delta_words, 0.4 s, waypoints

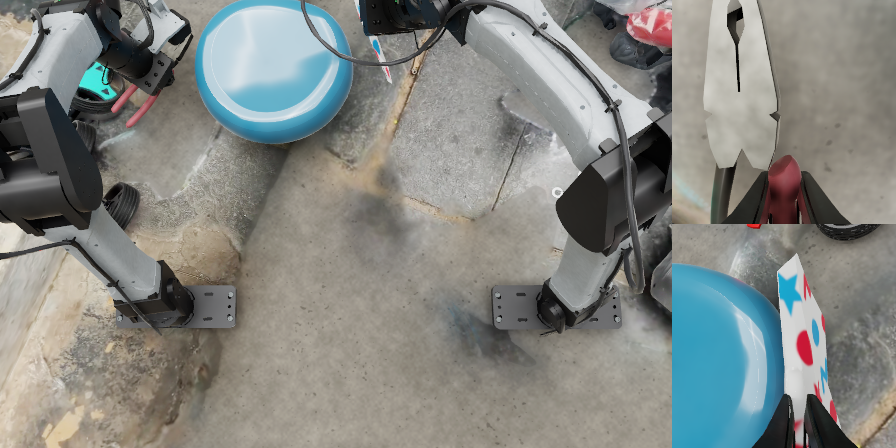R 22 670 411, -41 83 39, 91 33 25, 8. L -335 820 394, 13 98 17, 81 -1 -59, 15. Camera 872, -4 99 16, 100 4 0

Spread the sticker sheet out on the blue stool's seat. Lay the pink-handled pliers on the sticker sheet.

R left 1 tipaway 0 close 8 L left 1 down 2 near 1 tipaway 0 close 15
